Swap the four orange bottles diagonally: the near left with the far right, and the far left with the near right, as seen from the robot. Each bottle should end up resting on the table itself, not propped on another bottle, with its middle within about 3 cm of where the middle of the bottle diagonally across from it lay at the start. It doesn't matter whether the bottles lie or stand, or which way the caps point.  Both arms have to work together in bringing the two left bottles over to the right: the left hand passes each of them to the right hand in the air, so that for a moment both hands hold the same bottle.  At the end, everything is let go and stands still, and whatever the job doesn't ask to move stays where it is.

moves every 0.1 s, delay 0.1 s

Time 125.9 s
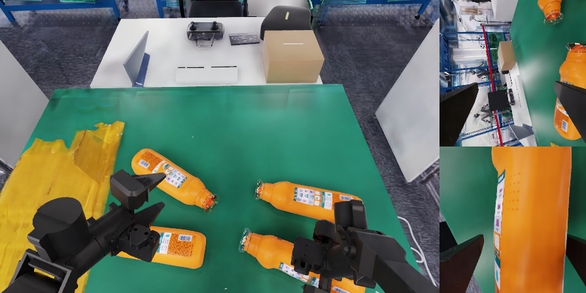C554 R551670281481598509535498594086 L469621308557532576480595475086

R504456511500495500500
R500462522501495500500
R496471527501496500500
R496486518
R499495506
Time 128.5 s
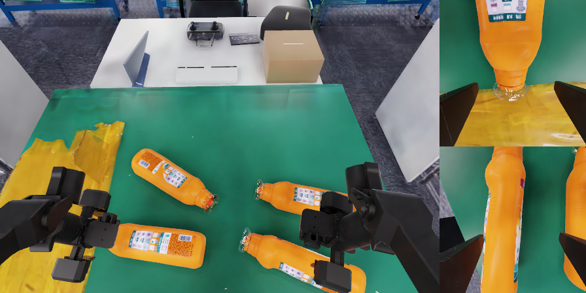C554 R552652290480598509529497596086 L423661296500599516486515402086

hold
hold
hold
R497501513502499498500
R488505543507498495500
R474508578514498492500
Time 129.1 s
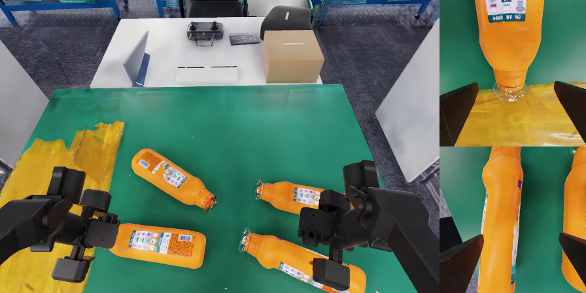C554 R551652294482598510528495596086 L423661296499599516485515402086

R458512594518498493500
R450512585518498495500
R461508556512499497500
R483503524505500499500
R498500506
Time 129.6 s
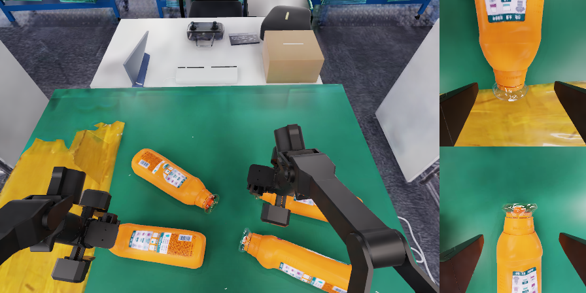C554 R532658328490594532523470593086 L423661296499599516485515402086

hold
hold
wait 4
R500506502500500500489 L499505502499500500488
R500512503500499500489 L499510505499500500488
R500515503 L498512507
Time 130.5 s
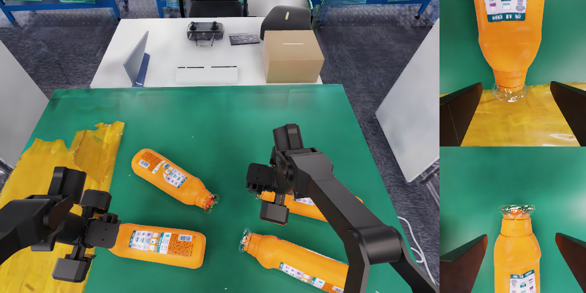C554 R532659329490594533524470592077 L423662296499599515485515402077

R501509502 L499507505
R500509503 L500508503
R500511504 L500510503
R500514504 L500513504499500499500
R500509502 L500507503
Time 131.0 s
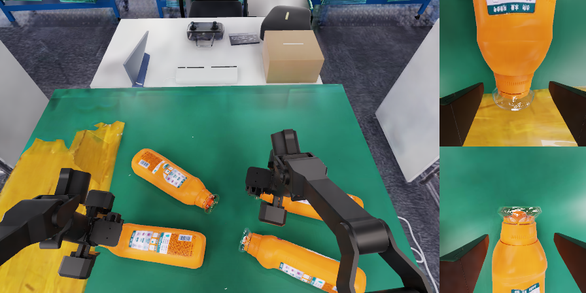C554 R532666330490594533523470593074 L423667298499599515486514402073

R499509503 L499507503
R499511504 L500510503
R499513506 L500513503
R500508504 L500508502
R499508504 L500508503
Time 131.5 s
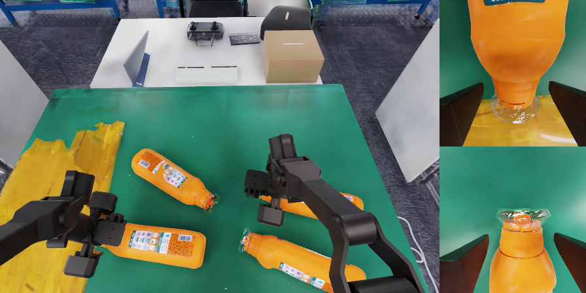C554 R532671332490594533523470593074 L423672300500599514486514402073

R499511505 L500511503
R499514506 L500513503
R499508504 L500508501
R499502502501500499460 L500502501500500500460
R500499501501500499460 L500500500500500500460
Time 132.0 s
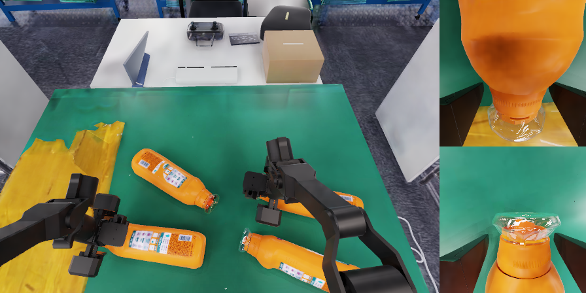C554 R531676333490594532522470593074 L423677300500599514486514402073

R501500500500500500460 L500500500500500500460
R501500500500500500460 L500500500500500500460
R500499501500500500460 L500500500500500500460
R501500500500500500460 L500500500500500500460
R501486500 L500487500501500500490
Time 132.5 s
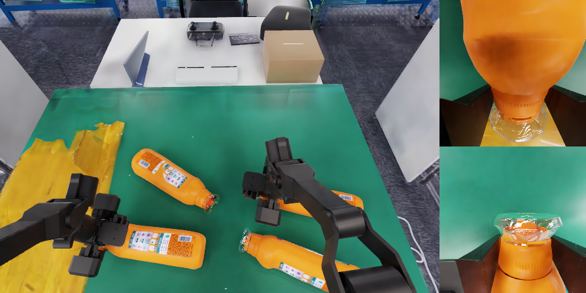C554 R531676334490594533522470593046 L423677300500599514486514402048

R500472499 L500474500502500501490
R498471499 L498473503509499502490
R497479500501499500490 L497480503516499503490
R494484498501498499490 L494483505519499503490
R491483497 L492481507519498503490
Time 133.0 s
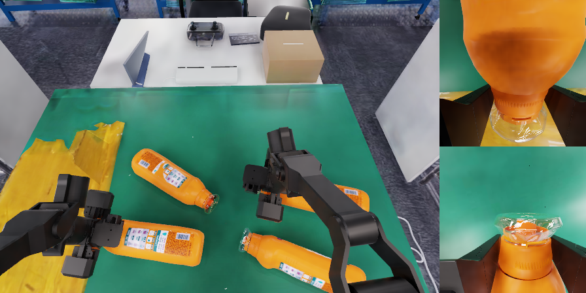C554 R530666333490594533522470593046 L422668301497596528486527405048

R487481496500498500490 L489479509519498504490
R485479496500498500490 L487478510519498504490
R482477495 L483476512519499504490
R479477494501499499490 L481474514519499504490
R475476492501498499490 L478473515519498504490
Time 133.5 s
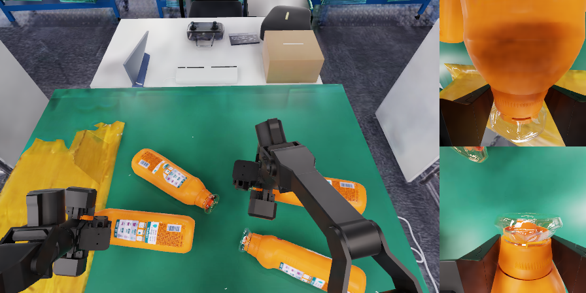C554 R523656331490594533518469593046 L415658306490582557486556418048

R473474491 L476471516519498504490
R470471491 L473469517519499504490
R468470490501499500490 L471468519519499504490
R464468488 L468466521519499504490
R462468488501498500490 L466464522519498504490
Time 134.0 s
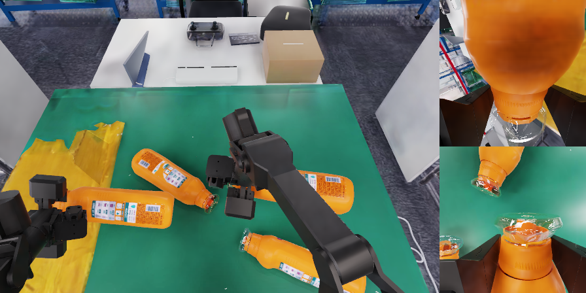C554 R508643326490594534515468593046 L402645316484558580483578440048

R460467487 L464464523519499504490
R459467486501498500490 L463463524519499504490
R463471488 L467467521516499503490
R466474489 L470471519513499503490
R482486494 L484483511507500501490
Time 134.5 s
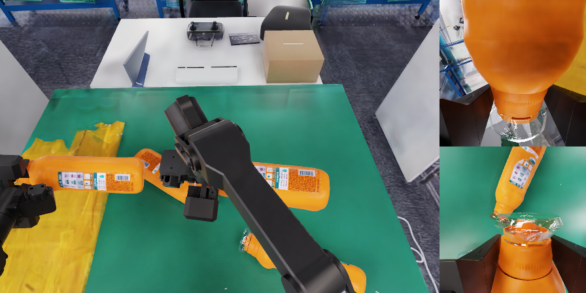C554 R489627320489593535512466593046 L385629328480531593480591465048

R495495498 L495493504
R501501501
hold
L500498500
L500498500
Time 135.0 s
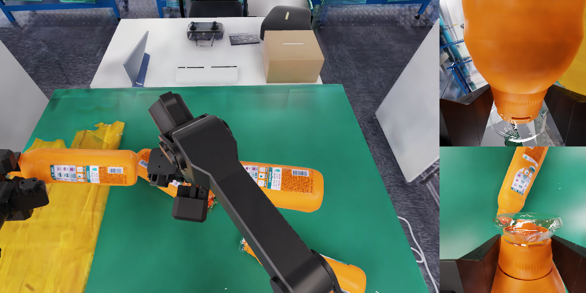C554 R486625319490593535513466593046 L382627330480528594480593468048

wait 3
R485508498500497500490
R447530490499490501490
R402559473498481502490
R376580449497475501490
R422553461498484501490
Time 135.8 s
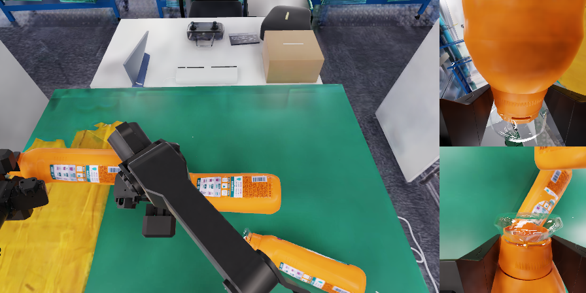C554 R460641312483593531496468595046 L382626330480527594480593469048

R430552453499486501490
R430557444499485501490
R437553441498485501490
R474525470498493500490
R498502500
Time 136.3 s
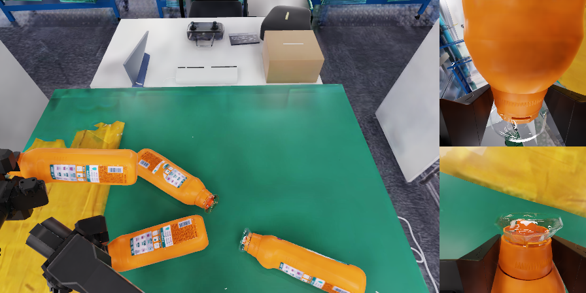C554 R426668286475594522471471591046 L382626330480527594480593469048

R502498503
hold
hold
hold
hold
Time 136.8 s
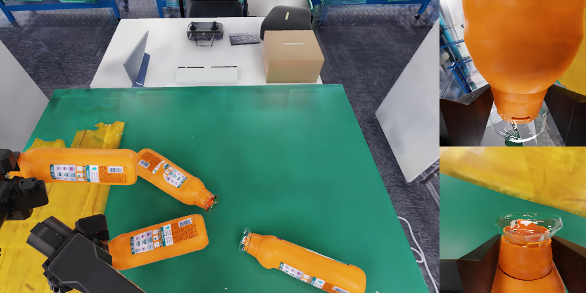C554 R426667286475594523472470591046 L382626330480527594480593469048

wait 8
R497504502
R493506503
R493509504
R495510504
R496511502
R497511502
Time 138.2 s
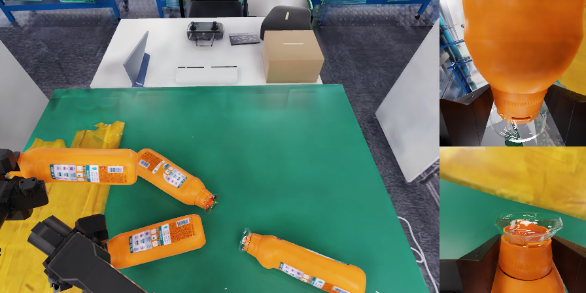C554 R424671288475594523472470591046 L382626330480527594480593469048

R498511502
R498512501
R499508501500500500529
R500504500500500500529
R501501500500500500528
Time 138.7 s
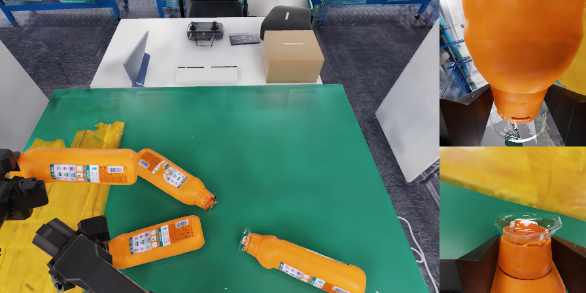C554 R423675289475594523472470591057 L382626330480527594480593469048

R501502500500500500507
hold
hold
hold
hold
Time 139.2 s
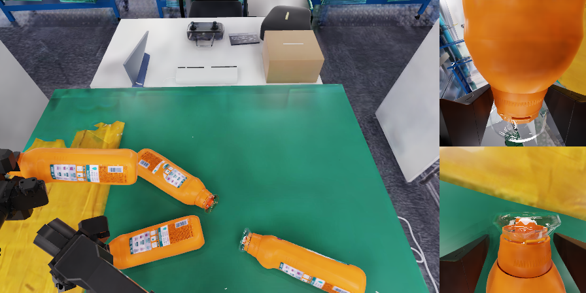C554 R423676289475594523472470591072 L382626330480527594480593469048

hold
R504485496499500500514
R509471492499501500514
R512467493496507502505
R513471496492512504500
R520473499490515505500
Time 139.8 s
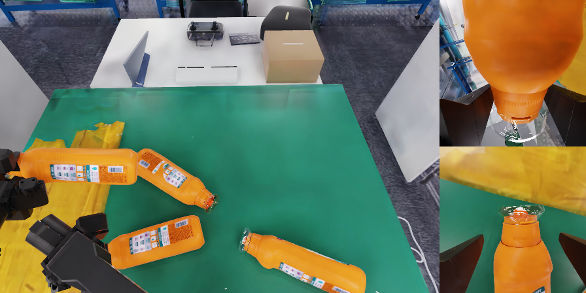C554 R426665286474594521478473594086 L382626330480527594480593469048

R526470502490516505500
R532466505490515505500
R535464507490515504500
R538464509491513504500
R540465510492513504500
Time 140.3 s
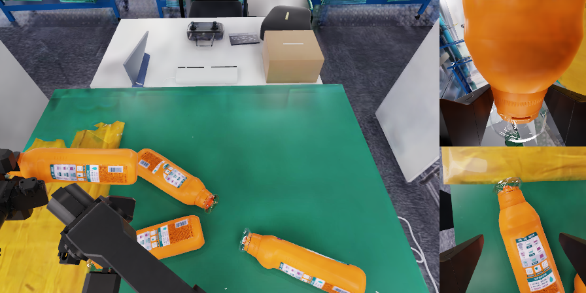C554 R441649289471595512506489599086 L382626330480527594480593469048

R541466511493512504500
R541467512493511503500
R541467512493510503500
R541468512494509502500
R541468512494509503500
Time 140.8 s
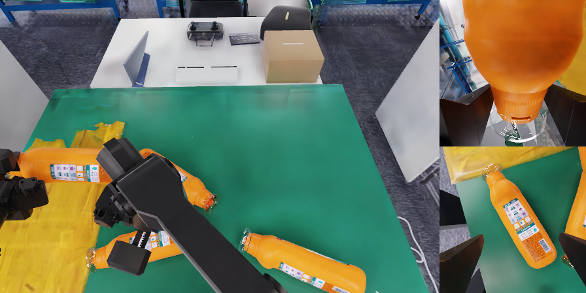C554 R461632295467594507525502597086 L382626330480527594480593469048

R542468514495509503500
R538471513495508502500
R534474511496506501500
R518486505498503501500
R506496502
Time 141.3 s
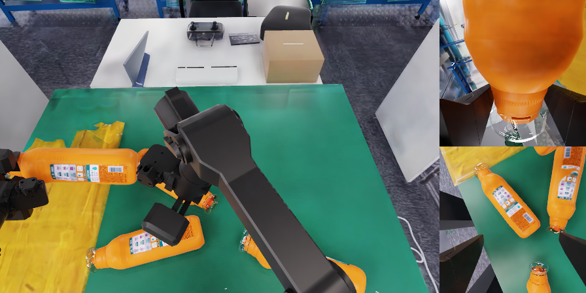C554 R480617301464593504538511592086 L382626330480527594480593469048

hold
hold
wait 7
L508502502501502500490
L530507504502506498490
L558514505504512495490
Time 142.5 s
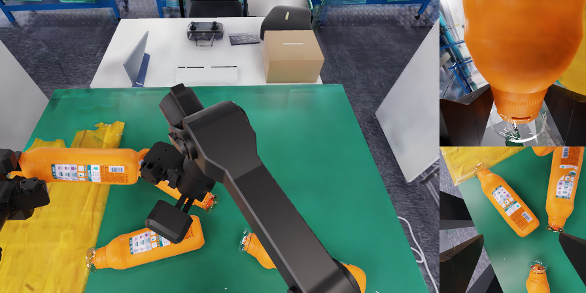C554 R480617301464593504538511592086 L385627330482526595479593470048

L583519501505518492490
L596519491506521490490
L600518479506523488490
L594517470504523488490
L580513465503521490490
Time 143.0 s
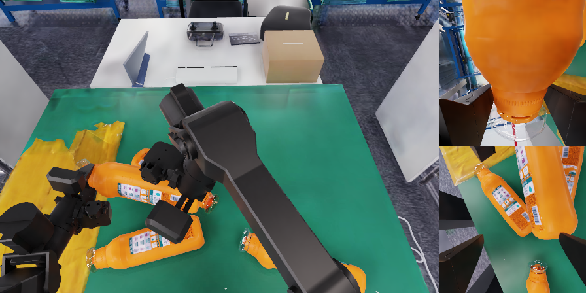C554 R480617301464593504538511592086 L428635326517518597487598484048

L560508467502516492490
L535505477501510495490
L513502490500504498490
L503500498
hold
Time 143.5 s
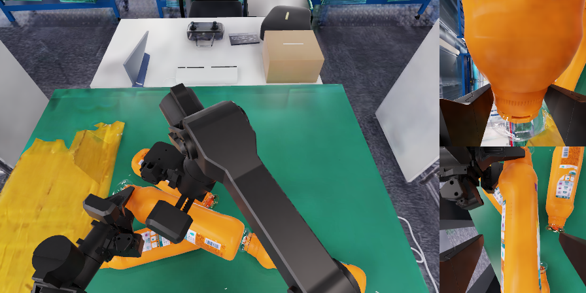C554 R480617301464593504538511592086 L449637314537513592494599489048

hold
hold
R500506499 L499494501
R500511498500499500500 L497489503
R499509499 L497491503
R499509500 L499491502
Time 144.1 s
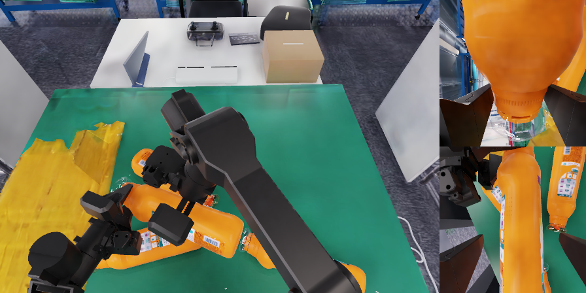C554 R480620301464593503538511592086 L448635315537513592494599488048

R499511499 L500488502
R499511498 L500490502
R499510499 L500489501
R499511499 L500487501
R499510499 L500490501
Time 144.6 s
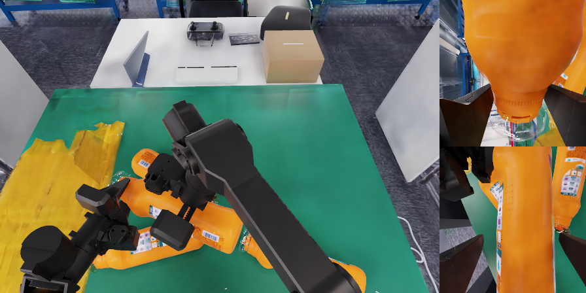C554 R480625300464593503537511592086 L448630316537513592494599489048

R499504499500499500460 L500496500
R500499500500499500460
R500499500500499500460
R499499500501500501460
R499499500501500501460
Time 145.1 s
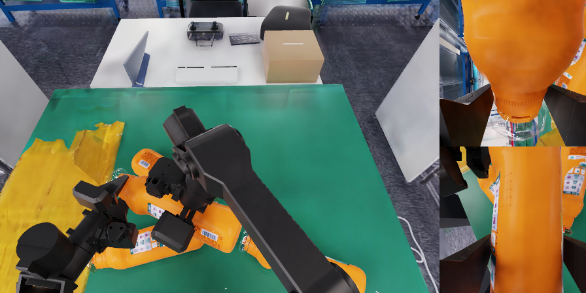C554 R480627300464593503537511592065 L448628316537513592494599489048

R500500500500500500460
hold
hold
L500501500500500500527
L500500501500500500527
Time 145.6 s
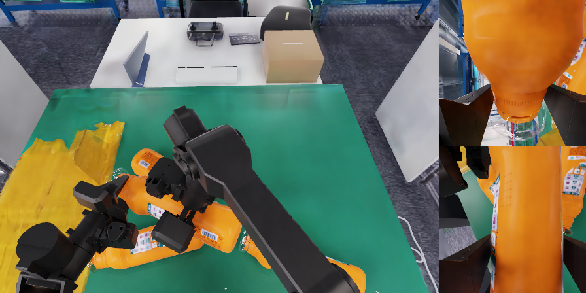C554 R480627300464593503537511592065 L448628316537513592494599489048

L500500500500500500526
L500500500500500500506
hold
hold
hold
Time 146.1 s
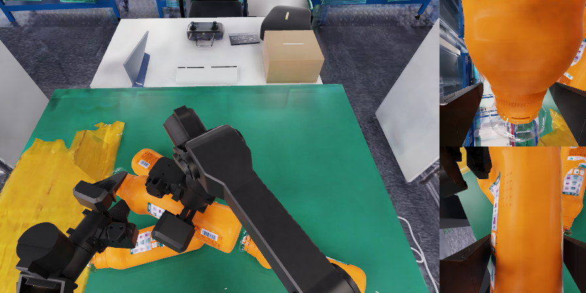C554 R480627300464593503537511592065 L448628316537512592494599489074

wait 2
R500490500 L495491487500500500512
R500481499 L490482475500500500512
R500473500 L486477466499500500506
R500473499 L486474463
R500483500 L491484477
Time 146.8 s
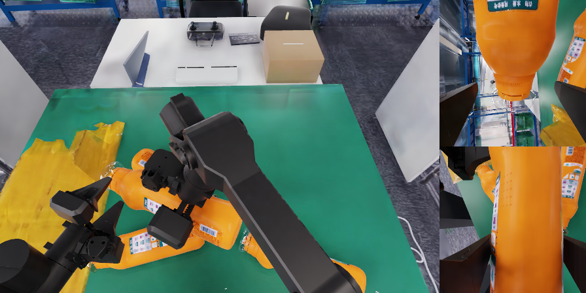C554 R480619300464593503537511592065 L444620307537512592495599489086

R500494500 L497496492
hold
hold
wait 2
R504504505
R518514520501503499490
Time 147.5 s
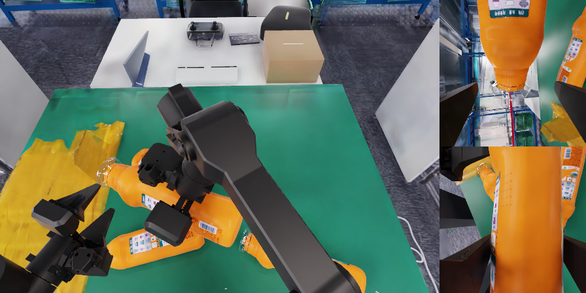C554 R480616300464593503537511592065 L443617303537513592495599488086

R538529539502506498490
R559542553503508498490
R579553556503509497490
R595560551504510496490
R604562540504510496490
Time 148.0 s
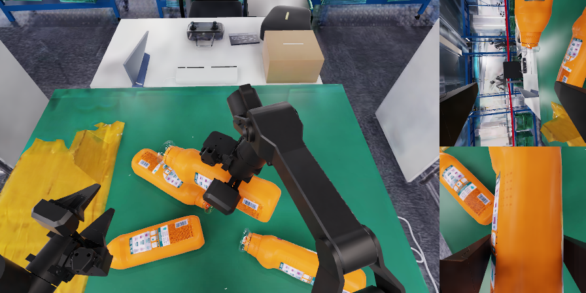C554 R507635321468594511548506588065 L443617303537512592495599488086

R607561525503510496490
R601557510502509496490
R588549499502508497490
R565538493501506498490
R539523493501504498490
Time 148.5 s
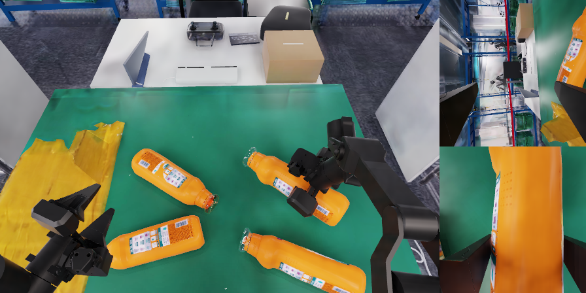C554 R555662328475595520561500579065 L443617303537512592495599489086

R514508497
R502501500
hold
hold
hold
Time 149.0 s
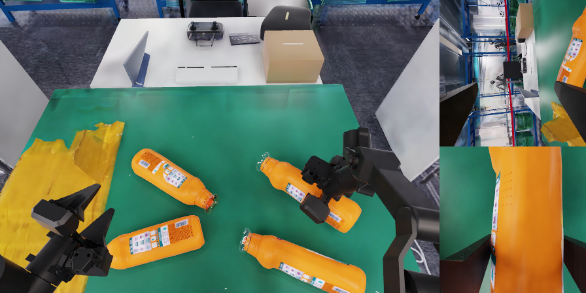C554 R561666327477595521563498578065 L443617303537512592495599489086

hold
R502502497
R504504494
R506507492
R504509492
R503510494
R502510496
